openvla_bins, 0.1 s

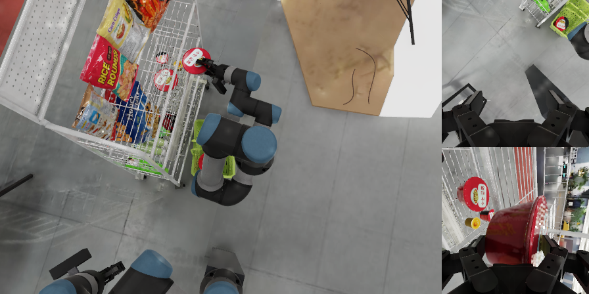R -85 -366 1588, -77 -33 54, -40 -40 -82, 73. L -318 359 947, 0 21 98, 84 -53 11, 85. Camera 1297, 0 -21 -98

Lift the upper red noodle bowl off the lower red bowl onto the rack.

119 124 132 128 128 128 175 128 128 128 128 128 128 255
